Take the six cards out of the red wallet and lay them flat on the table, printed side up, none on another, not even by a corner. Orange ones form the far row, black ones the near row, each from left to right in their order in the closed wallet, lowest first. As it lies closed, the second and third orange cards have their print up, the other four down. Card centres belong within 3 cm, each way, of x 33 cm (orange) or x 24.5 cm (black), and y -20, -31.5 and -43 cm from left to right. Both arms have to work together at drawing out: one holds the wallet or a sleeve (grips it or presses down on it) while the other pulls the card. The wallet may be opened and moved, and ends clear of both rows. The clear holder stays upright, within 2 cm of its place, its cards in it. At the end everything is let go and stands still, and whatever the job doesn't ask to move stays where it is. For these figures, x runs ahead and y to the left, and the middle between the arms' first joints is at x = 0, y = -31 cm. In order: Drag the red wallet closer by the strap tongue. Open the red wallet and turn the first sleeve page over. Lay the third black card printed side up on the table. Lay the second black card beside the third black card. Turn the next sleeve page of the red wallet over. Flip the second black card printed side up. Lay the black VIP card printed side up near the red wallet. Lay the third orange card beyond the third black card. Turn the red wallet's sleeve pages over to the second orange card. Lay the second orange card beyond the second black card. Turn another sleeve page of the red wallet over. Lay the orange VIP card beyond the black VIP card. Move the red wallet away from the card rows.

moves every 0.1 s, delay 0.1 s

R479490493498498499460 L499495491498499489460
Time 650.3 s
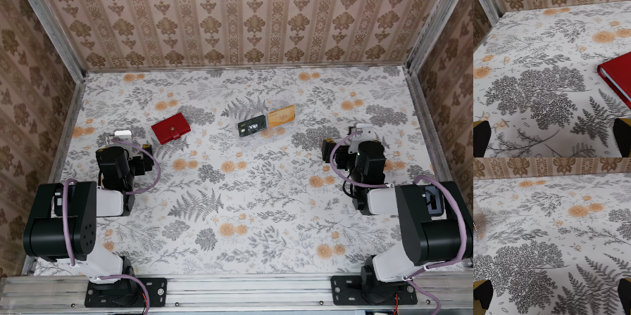C560 R573720390498540591600506499094 L414723389482542589598512515094

R458480487496497498460 L498490482496499478460
R442468482495496498469 L497483475494498468460
R443459483496498498489 L501482472494499462460
R450463485494501497494 L508491471490501459460
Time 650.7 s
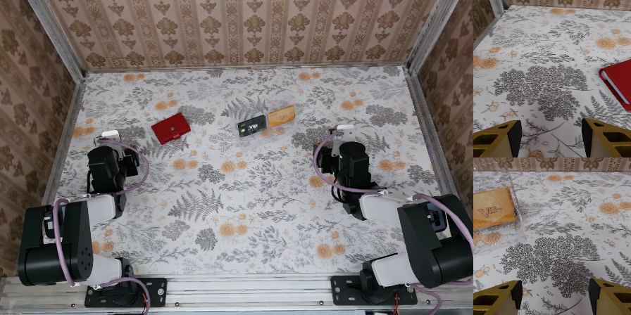C560 R557715385490544589600504509048 L411718384485545588598495519037

R452473483491503496500 L512494473489503457473
R451483486491502496500 L515491477490502457490
R449487489493500496500 L516486479491500457500
R447496497495499497500 L519485482491495459500
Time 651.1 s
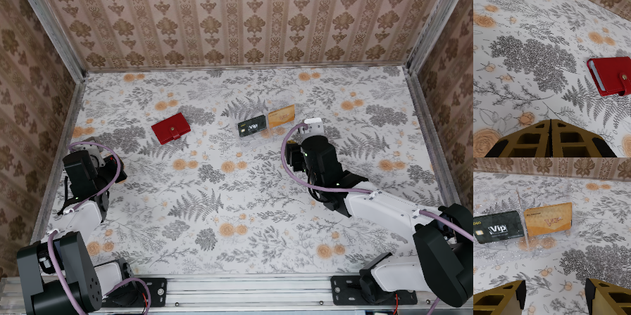C560 R535705381484548586599503516045 L410716376501555583589462525000

R443503501496497497500 L519484484491490461500
R439502504498496498500 L520485487490485463500
R436497506500494499500 L517485489489482464500
R433493508501494501500 L516485492489480464500
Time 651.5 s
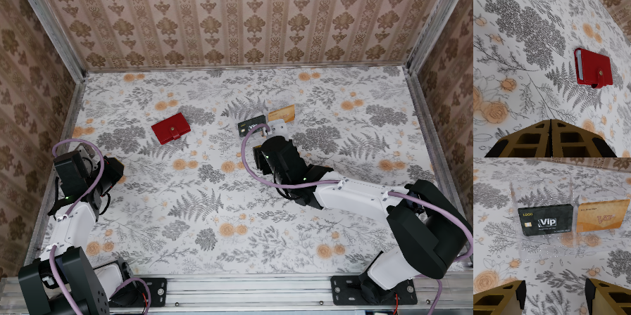C560 R514708379479554582597500525045 L413715371511561578568438539000

R433493508501493501500 L517486493489480465500
R436496510500494500500 L518486493489479465500
R441500511500494500500 L518485493489479466500
R449504515500496500500 L513485496492485475500
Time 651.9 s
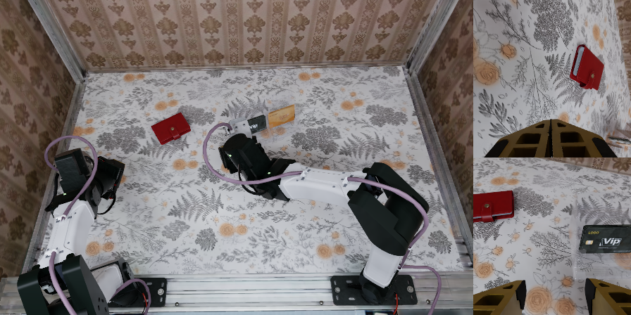C560 R491708382470554579594501535045 L417714368515567573536427559000

R455508516500497500500 L509486499496491484500
R459511518 L507488500499496490500
R461512519500497499500 L506488501501499494500
R461512520500497499500 L506487502502500496500
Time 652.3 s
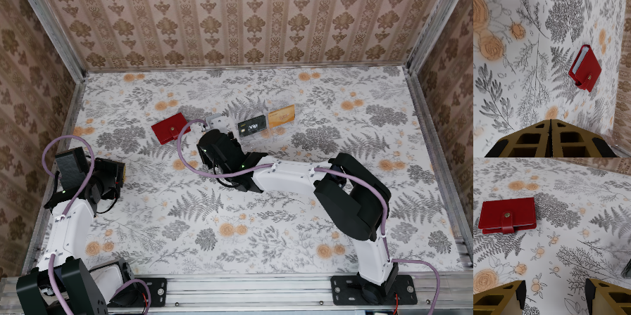C560 R477712387468554578593501538045 L418713367516569571518428567000

R461512520500496500500 L506487503502501497500
R460513520500496499500 L506487503503502497500
R461514519500495499500 L506486503503502498500
R461515518500495498500 L505486503503502498500
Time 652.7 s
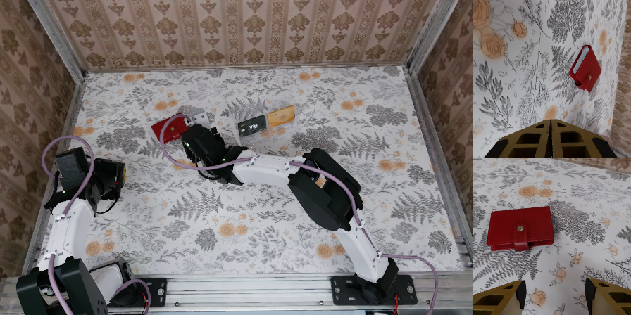C560 R465716395466553578592502539045 L418714366516569570516428567000

R461517518499495497500 L505486503503502498500
R461518518499495497500 L505486503503502498500
R461519517499495497500 L505486503503502498500
R475516509499496496500 L505486503503502498500
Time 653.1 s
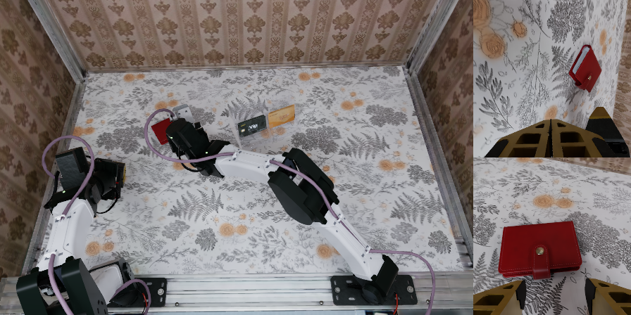C560 R453720402463552577591503542045 L418713366517569570516428567000

R487512501499496496500 L505487503503501498500
R496507496499497495500 L504491502
R496502497500497497500 L503496501
R496502497500498497500
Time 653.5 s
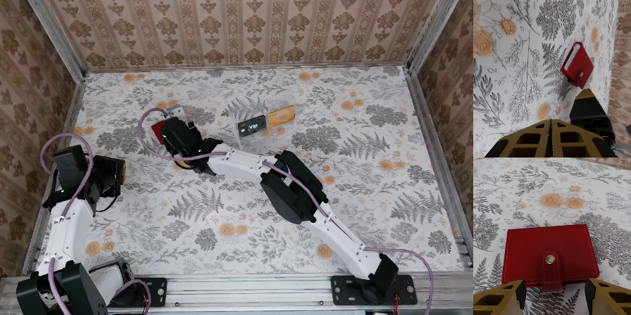C560 R449724404463553576590502543045 L419710367518567572516426565000

R495501497500498498500
R495501497
R495500498
R495500498
